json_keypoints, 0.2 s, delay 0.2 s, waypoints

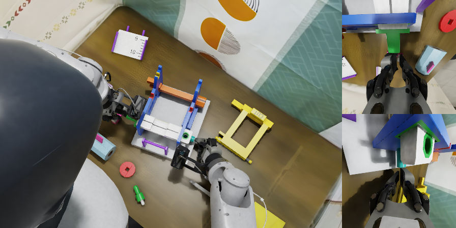R 408 -126 30, 45 62 -64, 73 15 66, 2. L 320 137 76, 9 -25 -96, -97 -22 -3, 2. Camera 113 -203 1105, 28 19 -94, 55 -83 0
{"right": {"points": [353.6, -199.7, 106.6, 400.2, -127.2, 22.4, 416.0, -123.9, 36.7]}, "left": {"points": [309.5, 166.3, 191.4, 309.7, 134.3, 75.2, 330.9, 139.1, 75.9]}}

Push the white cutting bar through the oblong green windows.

{"right": {"points": [352.9, -199.9, 105.9, 400.9, -127.1, 22.8, 415.4, -124.1, 36.3]}, "left": {"points": [312.2, 161.0, 191.2, 311.4, 128.2, 75.3, 332.4, 133.0, 75.8]}}
